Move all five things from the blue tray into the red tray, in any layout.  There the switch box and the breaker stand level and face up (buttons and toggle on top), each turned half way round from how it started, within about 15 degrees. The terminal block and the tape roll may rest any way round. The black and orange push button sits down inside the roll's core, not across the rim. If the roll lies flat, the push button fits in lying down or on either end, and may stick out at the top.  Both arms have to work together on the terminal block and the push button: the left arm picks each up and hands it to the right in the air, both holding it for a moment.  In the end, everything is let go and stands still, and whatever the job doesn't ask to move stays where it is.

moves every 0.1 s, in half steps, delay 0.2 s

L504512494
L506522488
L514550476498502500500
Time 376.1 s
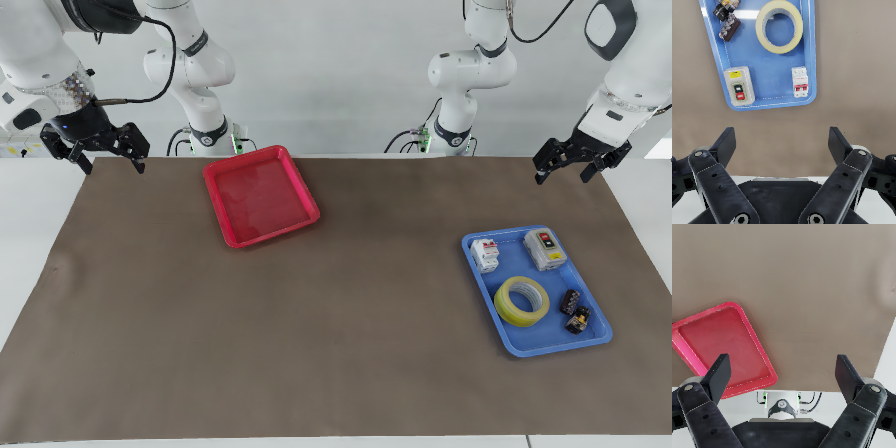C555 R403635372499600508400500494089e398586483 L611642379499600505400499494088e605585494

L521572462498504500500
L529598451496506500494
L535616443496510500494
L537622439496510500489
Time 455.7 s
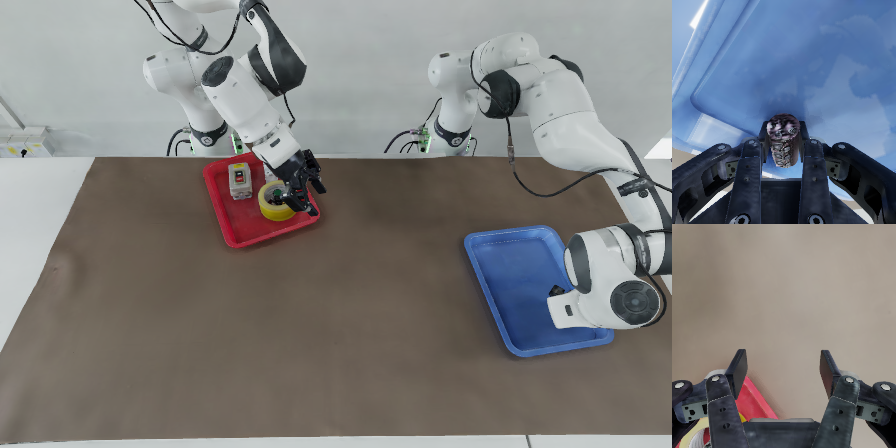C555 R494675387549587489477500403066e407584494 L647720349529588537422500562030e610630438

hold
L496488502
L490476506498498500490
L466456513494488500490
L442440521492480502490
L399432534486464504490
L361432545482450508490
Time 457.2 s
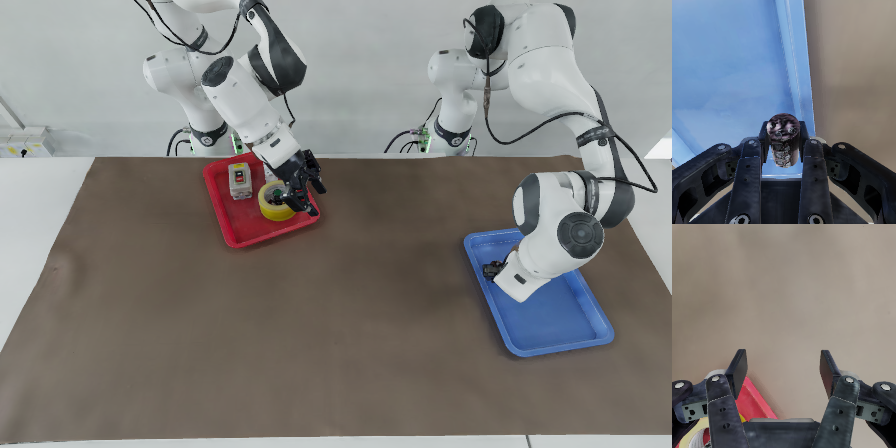C555 R494674387549587488477500403066e407584494 L594703361504596528400506493030e598604457

L321458554496422516490
L319458552498422518490
L319456552502422518490
L319456550504422518490
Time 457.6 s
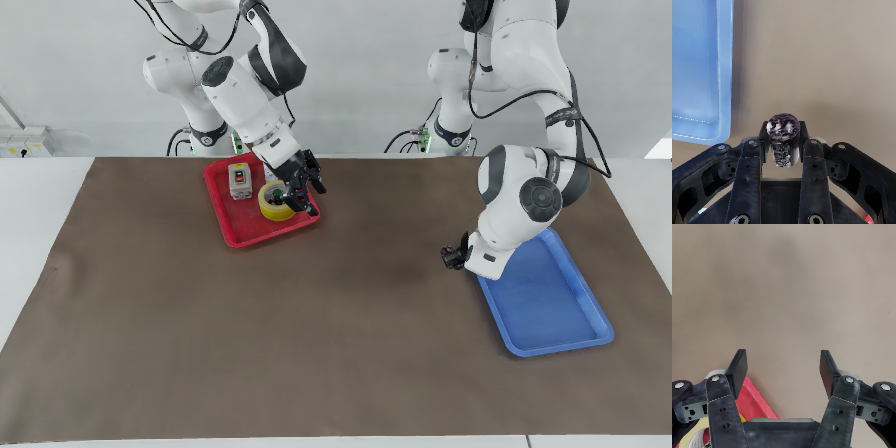C555 R494674387549587488477500403066e407584494 L567699369489597523411501454030e594597467

L321454548508422520490
L321452546510424522490
L323452544512426522490
L325452544514428522490
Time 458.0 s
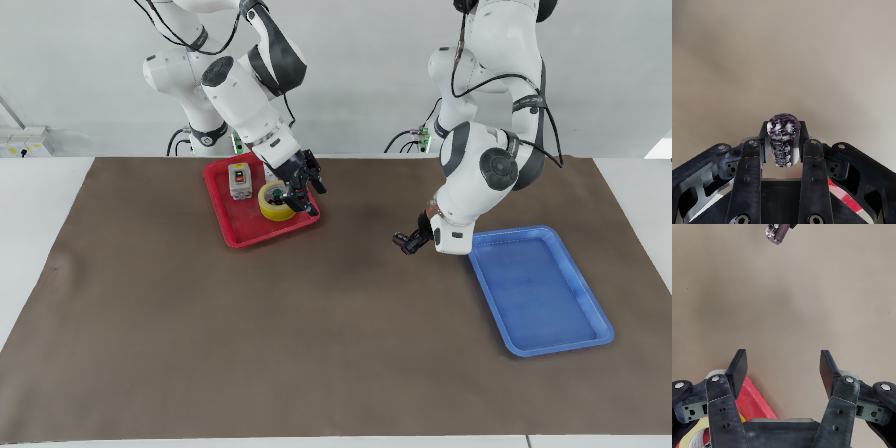C555 R494674387549587488477500403066e407584494 L540694377474595518436497423030e591593474

R502508500 L341454539516436522490
R506516500 L357458535516444522490
R516532498 L402466520512462518490
R526548497 L440472507508476514490
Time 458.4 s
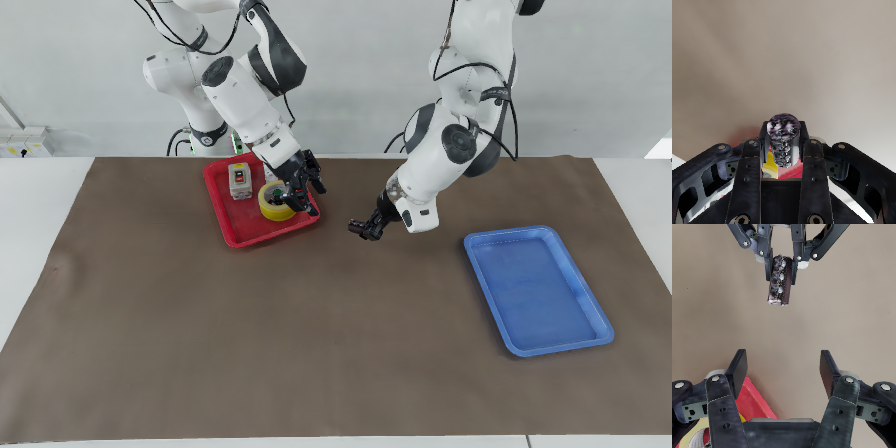C555 R494674387549587488477500403066e407584494 L515689384461591513466499406030e589591479

R534564493 L468476497504486510490
R538574491 L482478494502492510490
R536570491 L482478494500494510490
R532558491 L484478496500496510490
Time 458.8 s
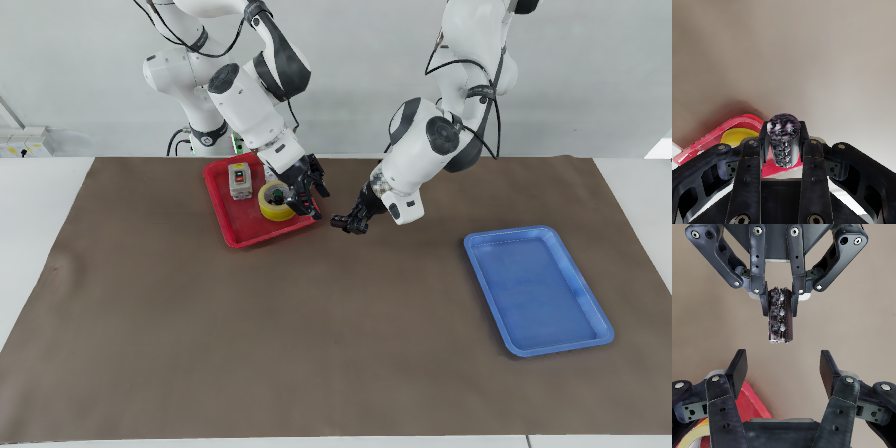C555 R497680387549587489477500403066e408585491 L510689385458590512475501403030e588591480

R522538492 L484478496500496508490
R516520492 L484478496502496508490
R512508492 L486480496500498506490
R512502494 L490486496
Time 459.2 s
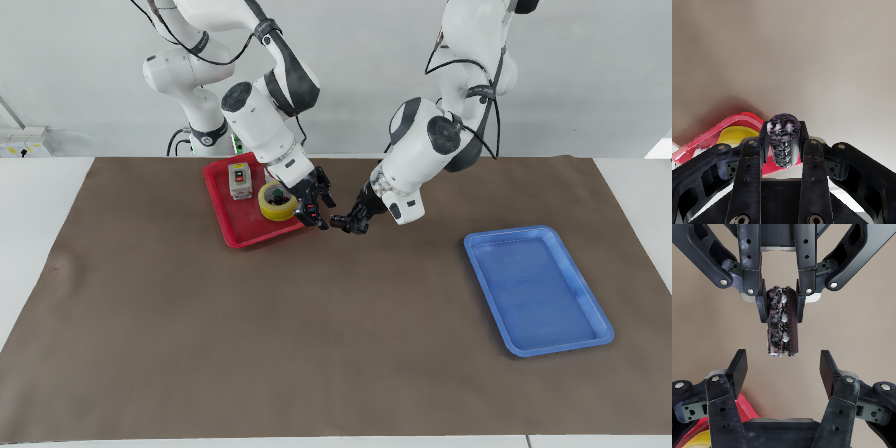C555 R500687386548587489477500403066e411586487 L509687385456589511476500403030e588591481

R512502494 L492492496
R510504494 L494498496
R510506496 L496500496
R508506496 L496500496
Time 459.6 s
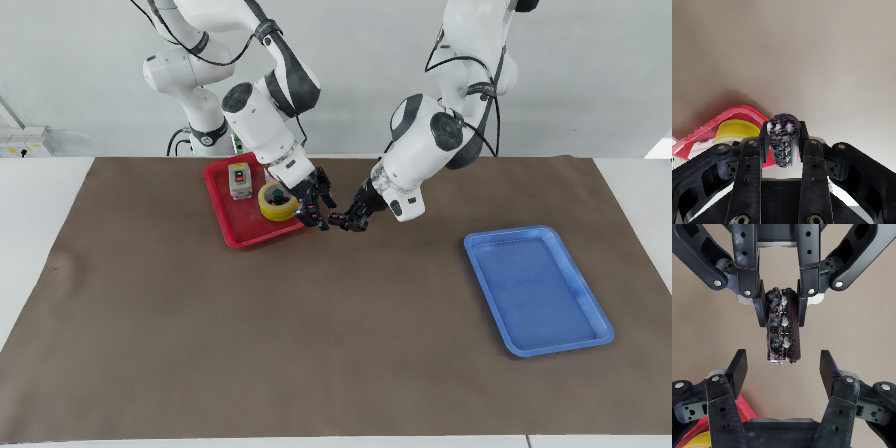C555 R500687386548587489477500403066e411586486 L508686385455589511477500403030e588590481

R506506496500500500460 L496500496
R502502498500500500460 L498502496
R500500498500500500460 L498502496
R498498500500500500460 L500504496
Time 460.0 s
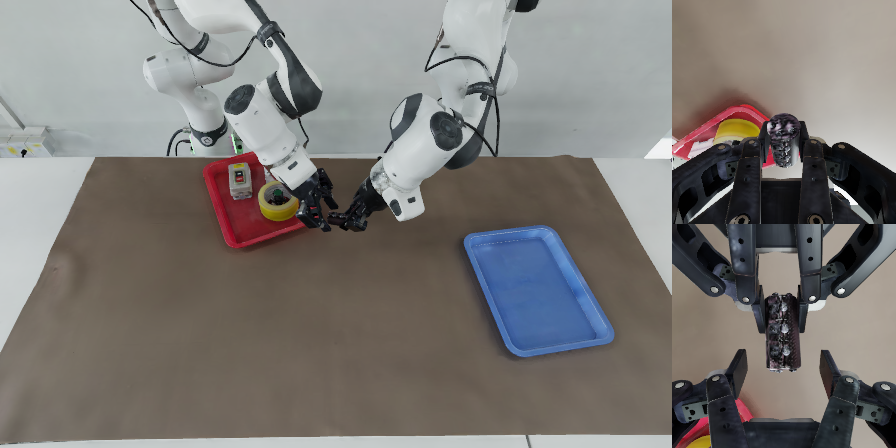C555 R501688385549587489477500403050e412586486 L508685385455589510477500403030e588590481

R498498500500500500465 L500504496
R498498500500500500471 L500504498
R498498500500500500471 L500504498
R498498500500500500471 L500504498
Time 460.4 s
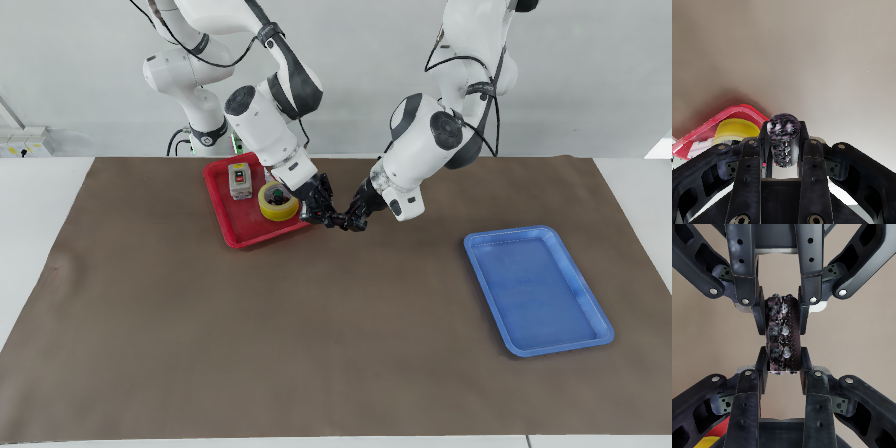C555 R502688385549587489477500403030e412587485 L508685385455589510477499403030e588590481

L500504498
L500504498
L500504498
L500504498
L500504498
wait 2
L502504500
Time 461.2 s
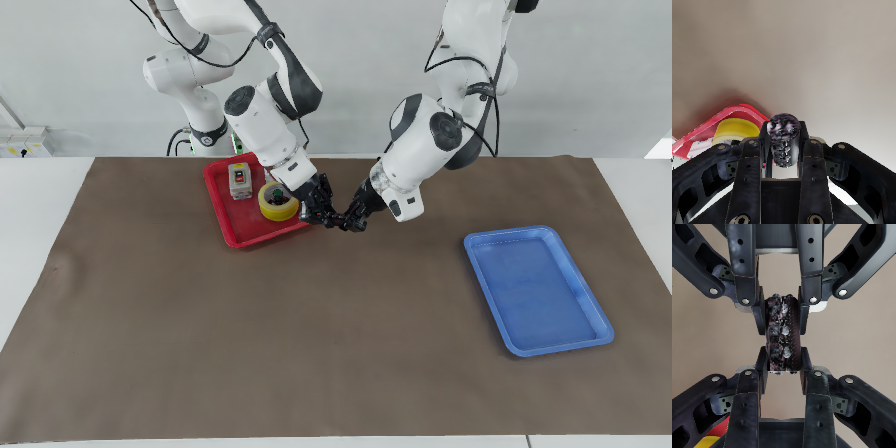C555 R501688385549587489477500403030e412587485 L507685385455588511477500403030e588591481

L502504500
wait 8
L502502500500500500528
L502502500500500500528
R490498506 L508492498500500500528
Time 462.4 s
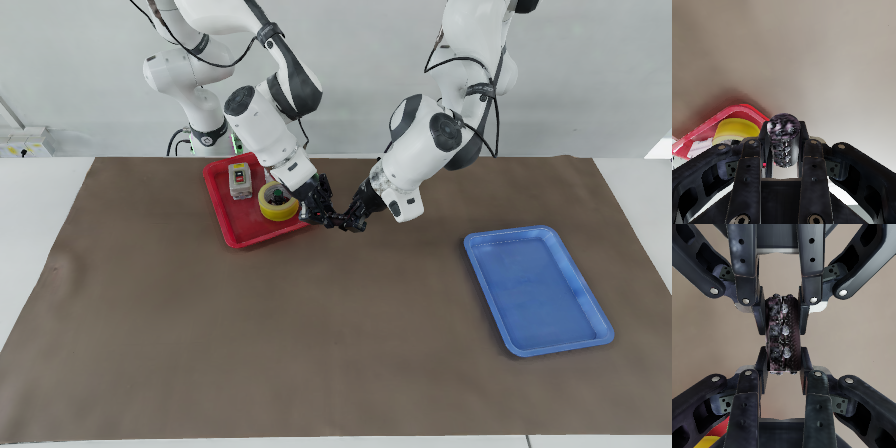C555 R501688385549587489477500403030e412587485 L507685385455588511477500403030e588591480

R478500508 L512482498500500500520
R448508515500498500490 L526456495498500500507
R417516524 L538434495498502498500
R375534540502494504490 L566426491496502492500
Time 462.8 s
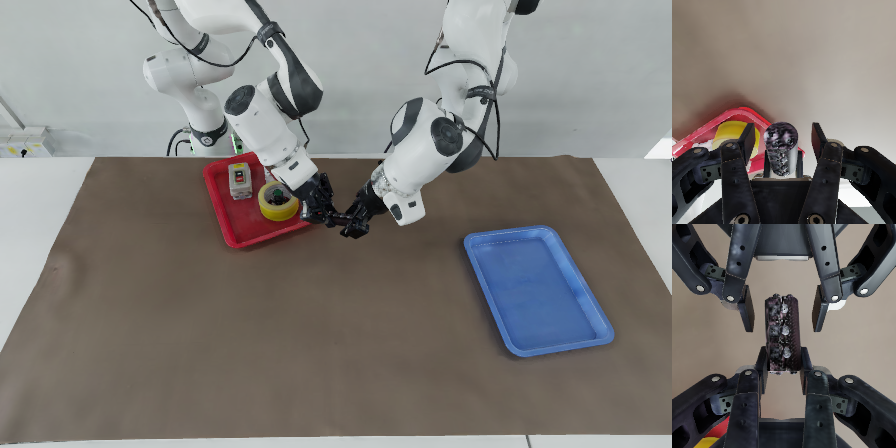C555 R502687385550586489478500402030e411586486 L509687384455588512477501403057e588591480

R345548553502490504490 L590426492494502486500
R323564568502486504490 L608438494492500480500
R310576578502482504490 L614452496490500478500
R312586580502480504490 L588464504492498482500
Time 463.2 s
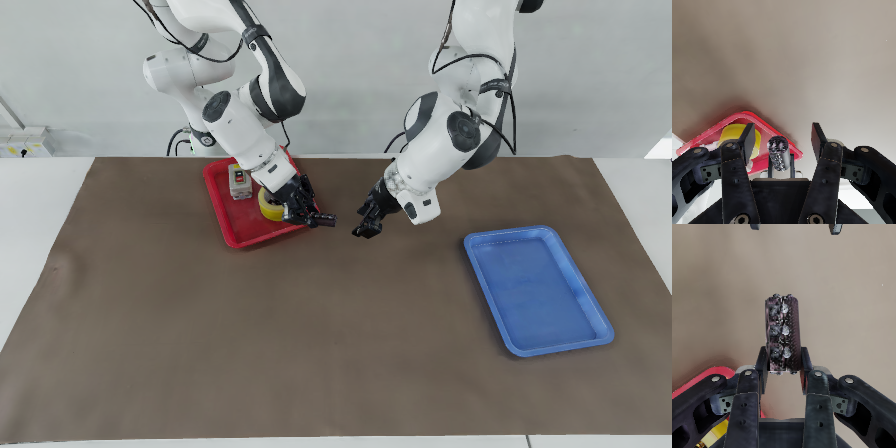C555 R485693389550586492484500401030e407585490 L519681380459591511476501403057e590590481

R320588580502478502490 L562472509494498486500
R340588575502480500490 L534476517496498492500
R357586569502482500490 L520478518496498494500
R399582554502488500490 L514478520498498496500
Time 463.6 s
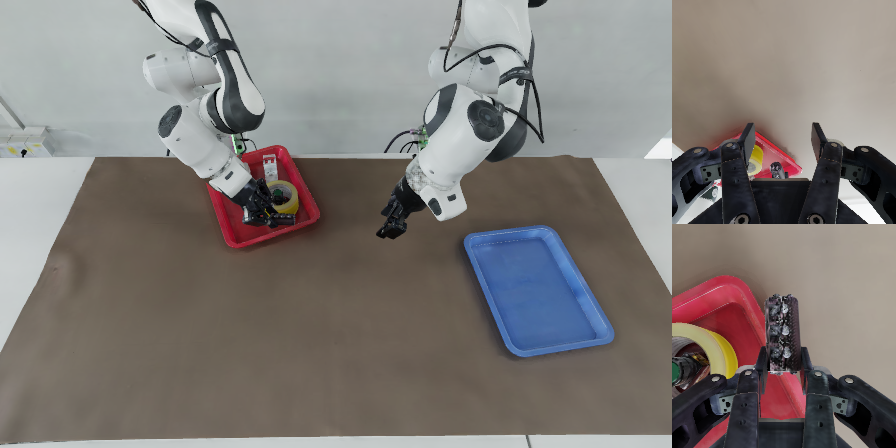C555 R459706398550587498496499400030e403583494 L529679378466593510475501403057e593589482

R435576541502494500490 L514478520
R467564525 L514478520
R484558514 L514476518496496496500
R486546506 L512478518
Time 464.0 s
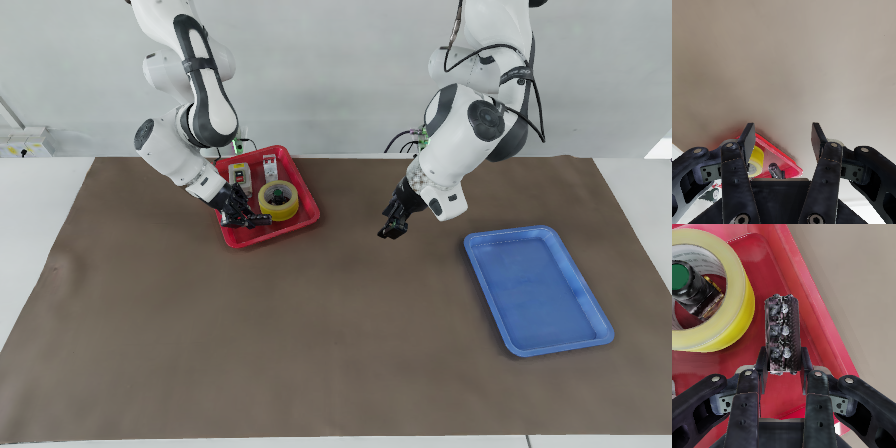C555 R448716404551586501502499400030e401583494 L529679378466594510475501403057e593589483

R486536504 L510482518
R486526504 L504492514
R488520504 L500500508
R488518504 L498506500
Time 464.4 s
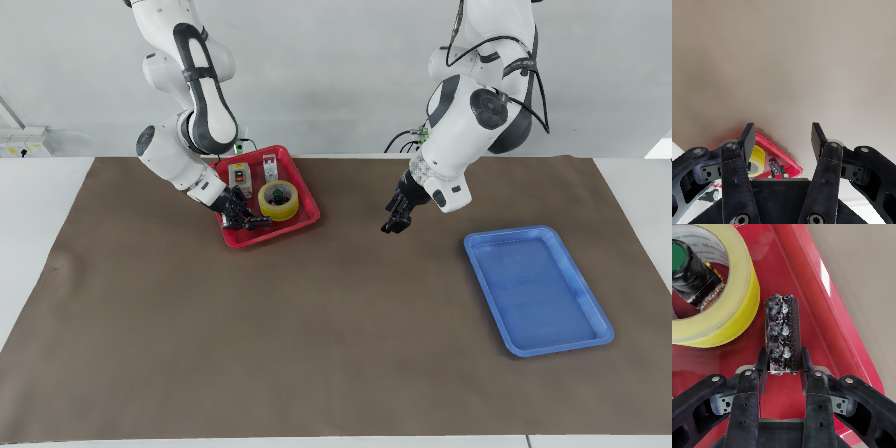C555 R447719405551586501503500400030e401584492 L531675380467594508476500403057e594588486

R488518504 L496508494
R488518504 L496506490
R488518504 L496504490
R490518504 L496502490
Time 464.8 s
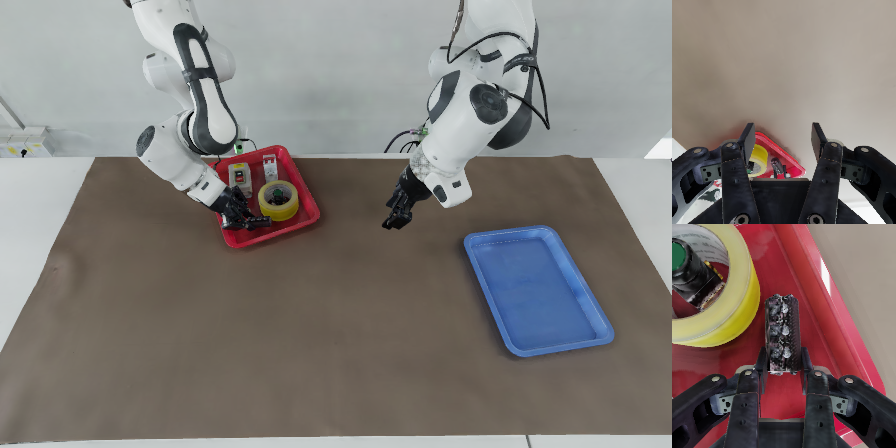C555 R447719405551586501503500400030e402584491 L531676382467594508477500403057e594587487

R492514504 L496504492
R496510502 L496504492
R498504500 L496504494
L496504494
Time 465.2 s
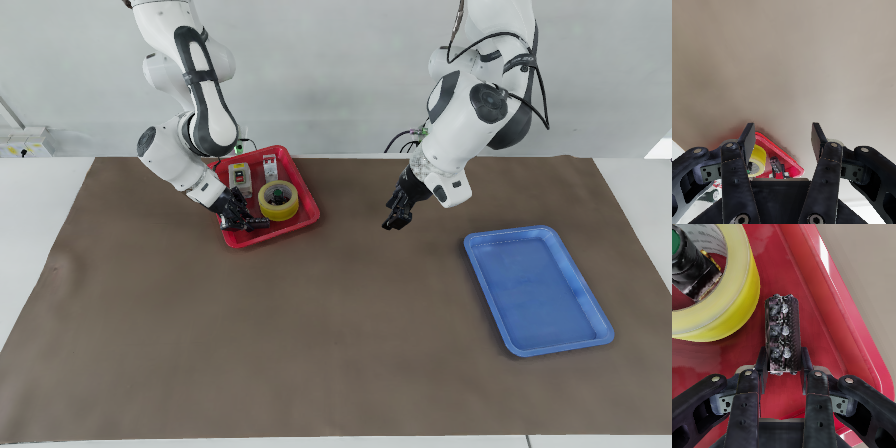C555 R446722406550587501502500400030e402584491 L531676381467594507477499403057e594587487

L496502494
L498500496
L498498496
L498496496
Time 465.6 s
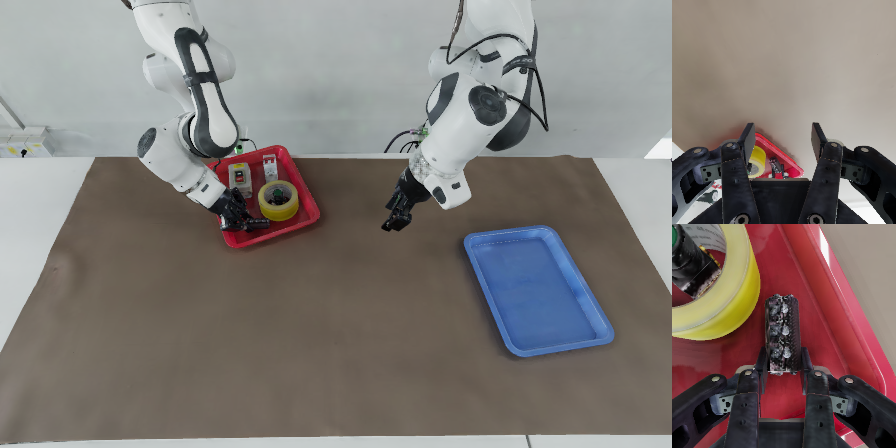C555 R445722406550587501502500400030e402584490 L531677381467594507477500403057e594587487

L498496496
L498496498
R502496500
R502496500
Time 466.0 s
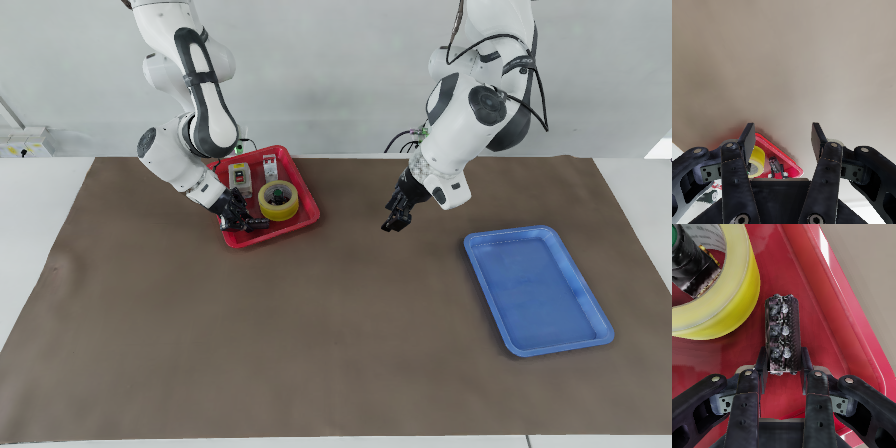C555 R445722406550587501502500400030e402584490 L531676380467594507477499403057e594588486

R502496500
R502496500
R502496500
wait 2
R502498500500500500521
R500498500500500500521
R500498502500500500521
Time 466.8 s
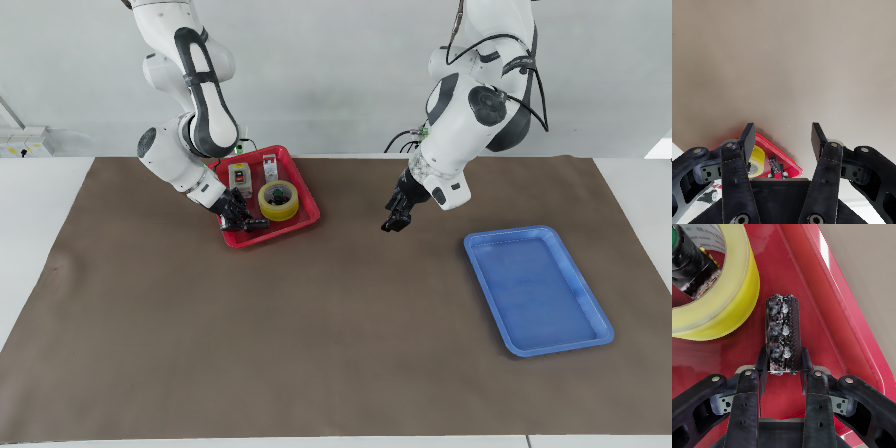C555 R446722406550587501502500400030e402584490 L531676380467594507477500403057e594588486

R500498502500500500515
hold
hold
hold
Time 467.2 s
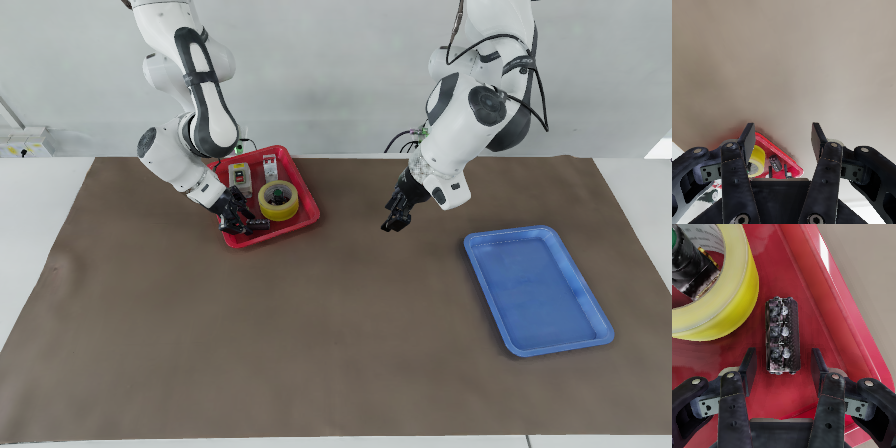C555 R446722405550587501502500400050e402584491 L531676380467594508477500403057e594588486

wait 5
R496492504
R490484506
R482462508
R476442512
R470412513
R466390513
